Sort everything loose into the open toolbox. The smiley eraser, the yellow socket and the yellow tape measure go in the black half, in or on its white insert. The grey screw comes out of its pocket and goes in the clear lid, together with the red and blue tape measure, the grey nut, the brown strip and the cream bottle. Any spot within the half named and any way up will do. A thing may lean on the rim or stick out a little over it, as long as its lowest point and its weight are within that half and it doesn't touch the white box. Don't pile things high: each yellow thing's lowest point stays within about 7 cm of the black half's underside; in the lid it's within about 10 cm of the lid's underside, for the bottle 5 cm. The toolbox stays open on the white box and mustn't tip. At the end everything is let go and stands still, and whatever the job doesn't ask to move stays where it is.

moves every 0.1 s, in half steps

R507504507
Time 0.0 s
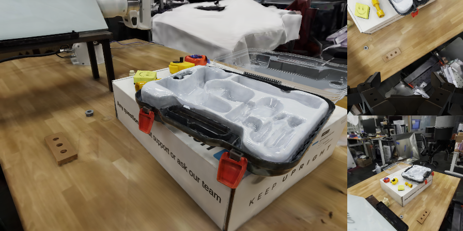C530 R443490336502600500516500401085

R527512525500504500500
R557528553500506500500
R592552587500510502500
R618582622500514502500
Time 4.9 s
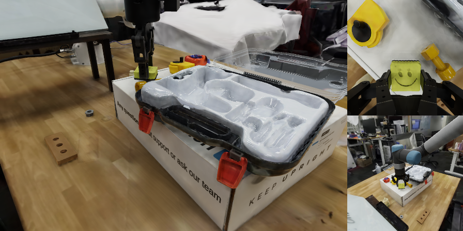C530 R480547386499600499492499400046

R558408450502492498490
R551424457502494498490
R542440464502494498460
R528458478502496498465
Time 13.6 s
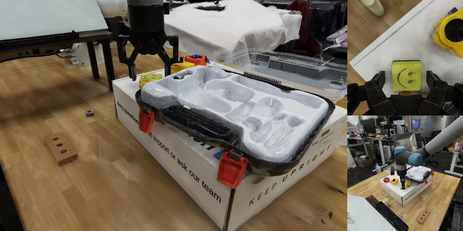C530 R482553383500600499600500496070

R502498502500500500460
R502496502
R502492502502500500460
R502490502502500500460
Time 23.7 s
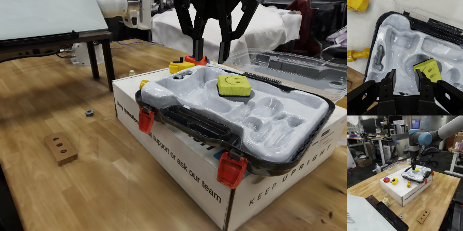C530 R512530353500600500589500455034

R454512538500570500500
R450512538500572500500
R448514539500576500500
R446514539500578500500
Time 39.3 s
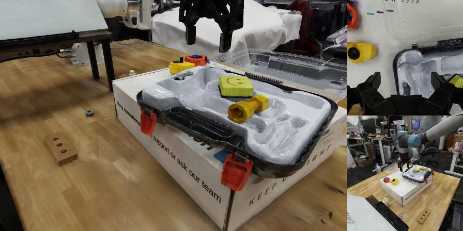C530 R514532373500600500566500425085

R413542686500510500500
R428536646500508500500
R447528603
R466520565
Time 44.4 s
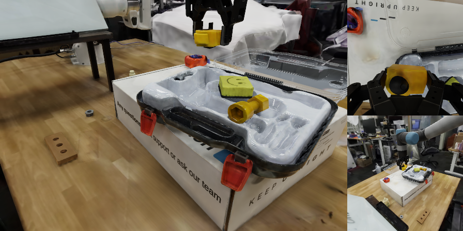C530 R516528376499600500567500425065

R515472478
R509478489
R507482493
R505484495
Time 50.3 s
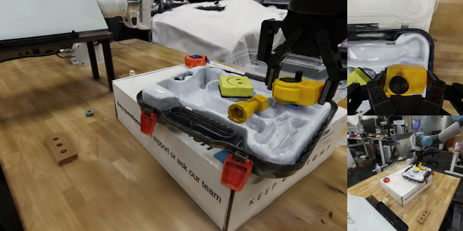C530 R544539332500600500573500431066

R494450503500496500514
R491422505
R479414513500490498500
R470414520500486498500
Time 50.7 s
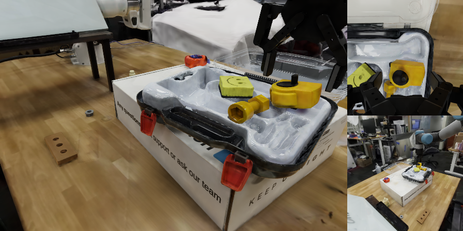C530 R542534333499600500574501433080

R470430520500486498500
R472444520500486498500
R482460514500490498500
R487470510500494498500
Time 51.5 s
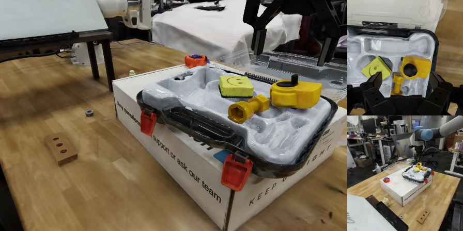C530 R539527335500600500578500437080

R498488500
R498492500
R500494500
hold
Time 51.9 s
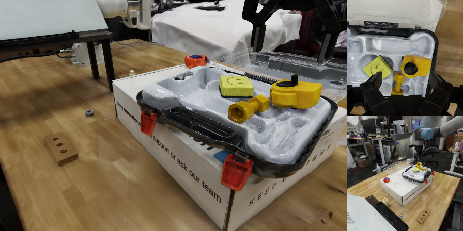C530 R538525335500600500578500438080

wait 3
R500502502500498500500
R495502507500492500500
R487504512500480500500
R476506521500468500500
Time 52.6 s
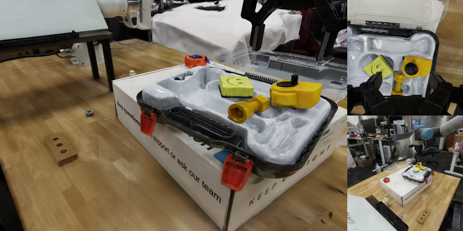C530 R538525336500600500580500440080

R465508529500454500500
R454510536500442500500
R445512541500432500500
R435514546500422500500
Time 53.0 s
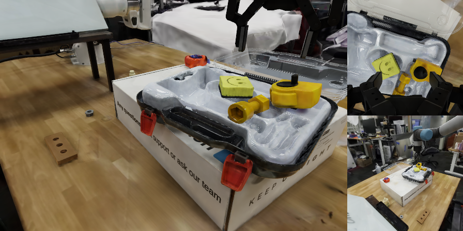C530 R533526340500600500591500460080

R428516549500414500500
R422516552500406500500
R416516553500402500500
R412518553500398500500
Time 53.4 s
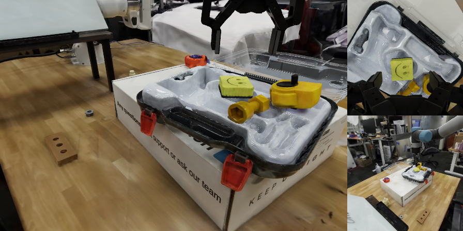C530 R525527345500600500600500491080

R410518552500396500500
R410518550500396502500
R411518545500398502500
R414518541500402502500
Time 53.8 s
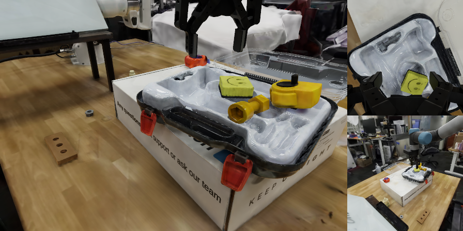C530 R515529352500600500594500534080

R418518539500408500500
R424518534500416500500
R431516529500426500500
R440514524500436500500
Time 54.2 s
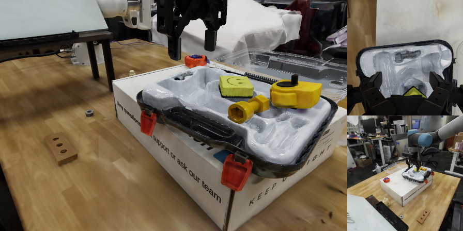C530 R506531356500600500575500566080

R452512518500448500500
R463510513500462500500
R475508507500476500500
R484506504500486500500
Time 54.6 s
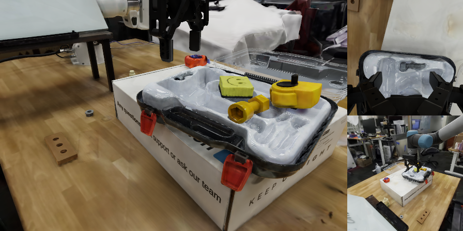C530 R500532358500600500559500581080

R490504501500494500500
R494504501
R496504500
R498504500
R498504498
hold
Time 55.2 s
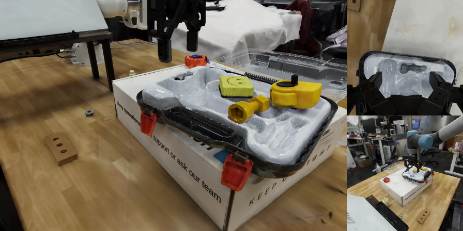C530 R499532359500600500558500582080

hold
hold
hold
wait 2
R502500500500498500460
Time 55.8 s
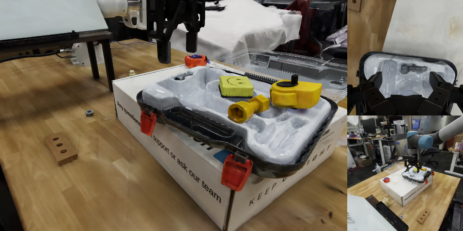C530 R499532358500600500558500582080

R502502498500498500460
R502504498500496500460
R503506496
R503508496500496500460
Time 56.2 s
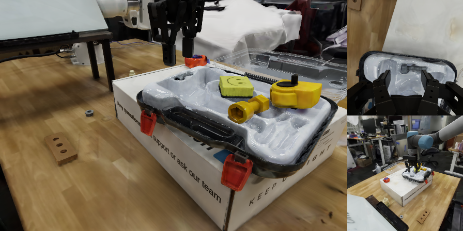C530 R499532358500600500556500583046

R503508496500498500470
R501510496500498500482
R501510496500498502482
R501512496500498502493
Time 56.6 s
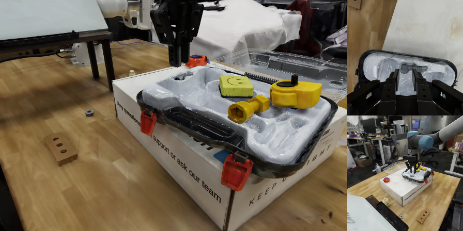C530 R499533358501600500556500583023

R501512496
R500514498
R500514498
R500516498
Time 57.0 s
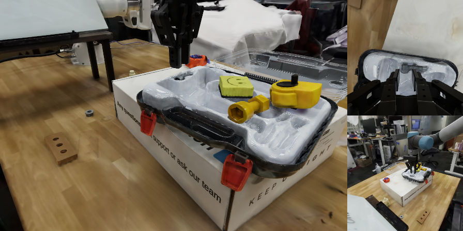C530 R500533358500600500555500584022

R500516498
R500516498
R500516500
R500516500
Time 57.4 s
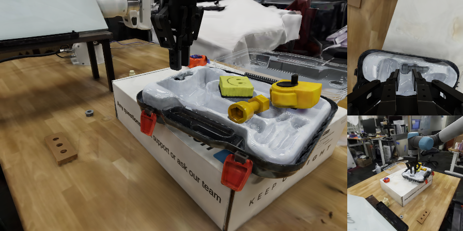C530 R500534358500600500555500584022

R500516500
R500516500
R500516500
R500516500
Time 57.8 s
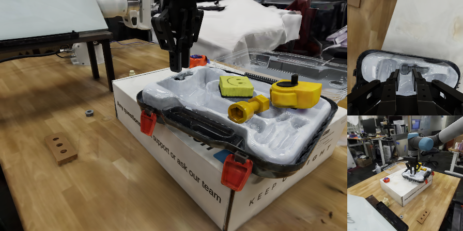C530 R500535358500600500555500584022

R500516500
R500516500
R500516498
R500514498
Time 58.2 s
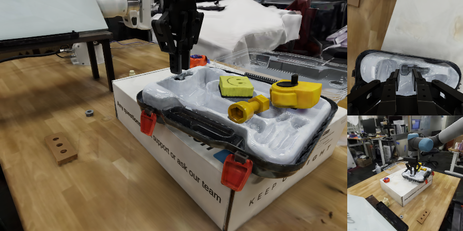C530 R500536358500600500555500584022

R500514498
R500514500
R500514500
R500514500
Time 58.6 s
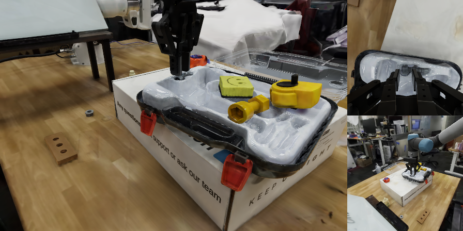C530 R500537358500600500555500584022

R498516500
R498514500
R498516500
R498516500
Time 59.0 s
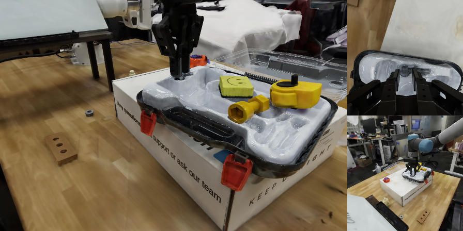C530 R500538358500600500555500584022

R498514500
R500514500
R500514500
R500514500
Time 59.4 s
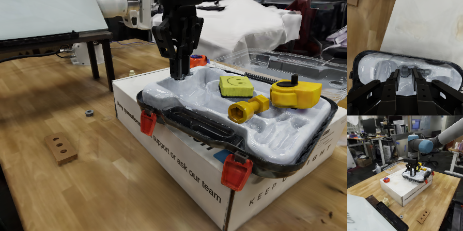C530 R500539358500600500555500584022

R498516500
R498516500
R498514500
R498514500
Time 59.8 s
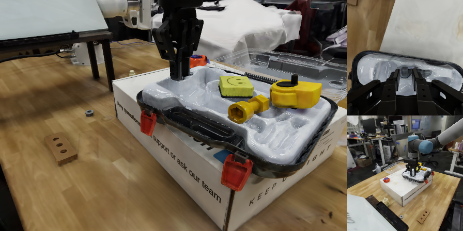C530 R500539358500600500555500584022

R498514500
R498514500
R500514500
R500514500
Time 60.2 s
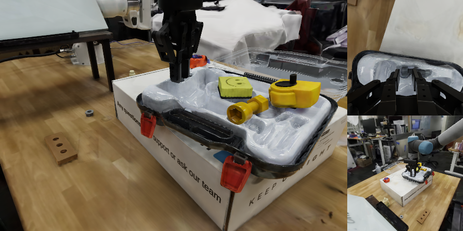C530 R500540358500600500555500584022

R500512500
R500500500
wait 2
R500496500
hold
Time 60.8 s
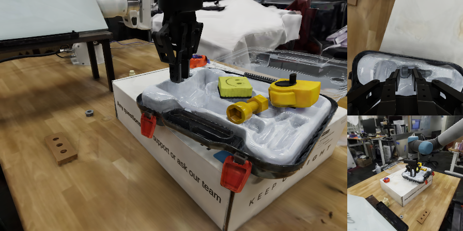C530 R500541358500600500555500584022

R500496500500500500478
R500496500500500500478
R500492500500500498478
R500490500
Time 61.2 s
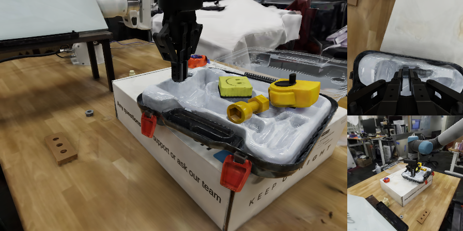C530 R500540358500600500555500584010

R500484500500500500490
R500478500500500500490
R500478500500504500490
R502478502500510500490
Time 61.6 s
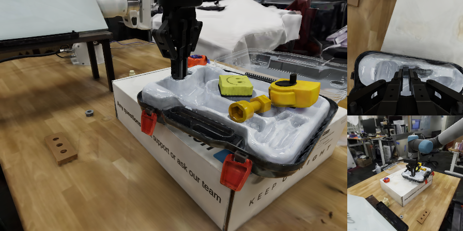C530 R499539357500600500555500583010

R502480502502516498490
R502480502502520498490
R502472502502522498490
R502464502500522498490
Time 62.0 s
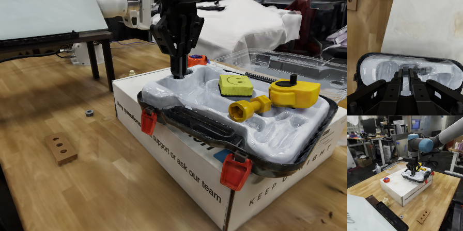C530 R499537357500600500561500579010

R502456502500518500490
R502452502500516500490
R502462502500510500490
R502472502500506498490
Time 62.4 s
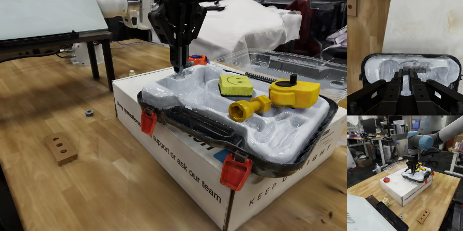C530 R499533357500600500566500575010

R502482502
R502488502
R502490502
R502492502
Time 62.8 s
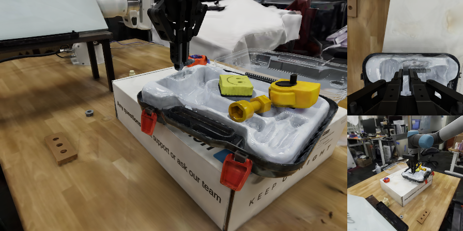C530 R499531357500600500567500574010

R502492502
R500494502
hold
hold
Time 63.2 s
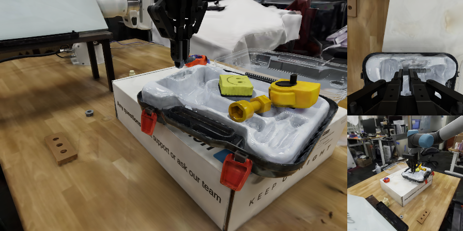C530 R500531358501600500567500574010

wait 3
R506502503
R526500515
R556496531
R589498553
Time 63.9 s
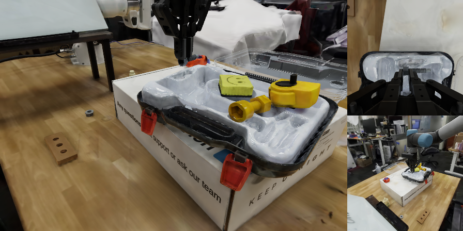C530 R503530359501600500567499574010

R622500575
R649506594500502502490
R667514608
R676526619
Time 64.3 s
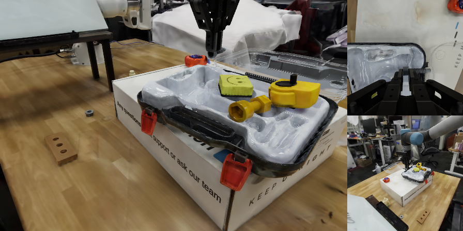C530 R519529370501600500567499574010

R677538623
R669550624
R656560619
R637566610
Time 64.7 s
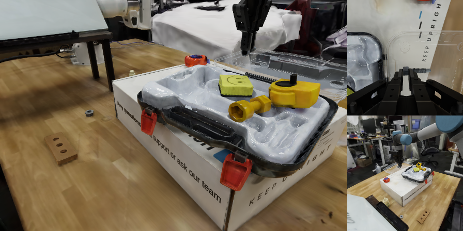C530 R540533384501600500568499574010

R615566596
R589562580500502502490
R562552559
R539538537
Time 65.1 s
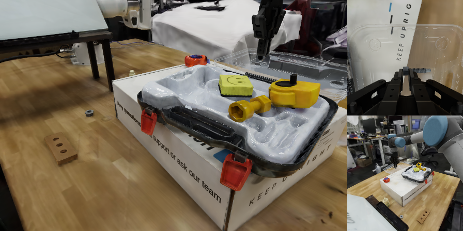C530 R552539394501600500568499573010

R521528522
R509520511
R505516505
R500514502
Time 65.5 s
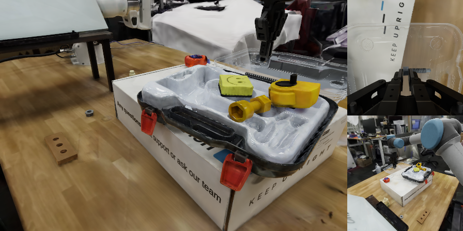C530 R554540396501600500568499573010

R500514502
R498512500
R498510500
R500506500
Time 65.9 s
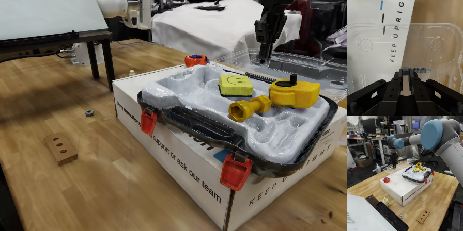C530 R554541396500600500568500573010

hold
hold
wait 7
R500510500
R500522500
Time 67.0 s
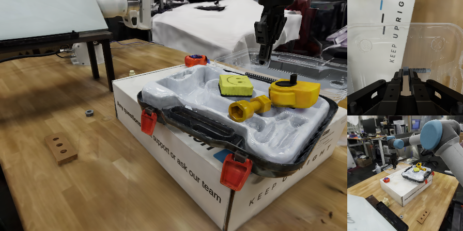C530 R554542396500600500568500573010

R500522500
R500526498
R498528498
R498524498
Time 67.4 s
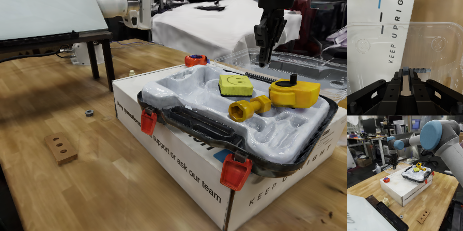C530 R554544397501600501568499573010

R498522498
R498516498498500502516
R498512498498500502516
R498500498498500502516
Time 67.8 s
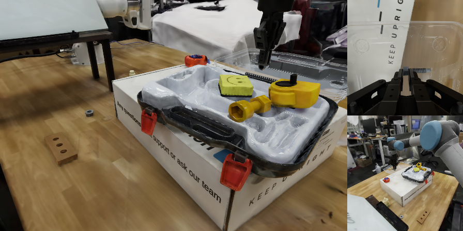C530 R554545396500600500568500573013

R496490499498500500516
R488472503500502500508
R479458509500504500500
R472450516500506500540
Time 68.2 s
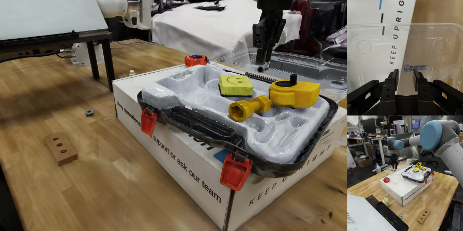C530 R553544397500600500569500573026

R464448519500506500540
R468456516500506500540
R473464513500504500540
R481474508500504500540
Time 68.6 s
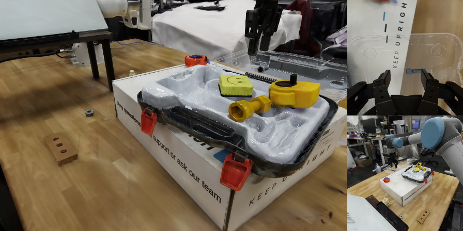C530 R550539398500600500570500571053

R487482506500502500525
R490488503500502500513
R494490503500500500513
R496490500
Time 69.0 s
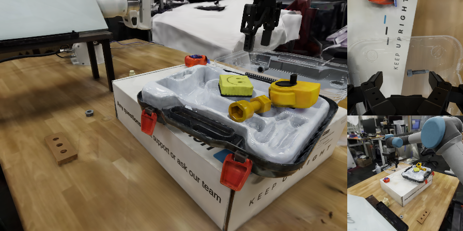C530 R549538399499600500571501570078

R496492500
R496492500
R498492500
R498496500
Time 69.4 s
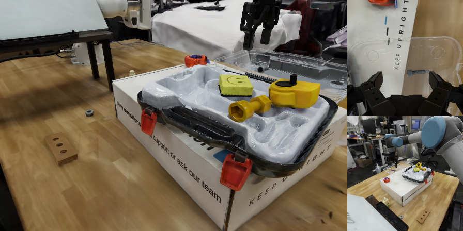C530 R548537399499600500571501570078

hold
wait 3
R481504512500504500500
R433508545500512500500
R369512581500520498500
